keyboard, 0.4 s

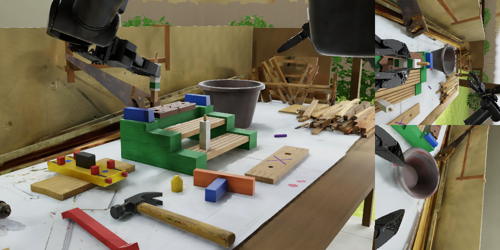R 311 99 1488, -79 57 20, 25 1 97, 92. L -89 130 1111, 56 44 71, 79 -1 -62, 20. Camera 351, 0 23 97, 100 0 0

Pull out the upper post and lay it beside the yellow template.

L> a7 r14 s45 k8 e4 j7 x16
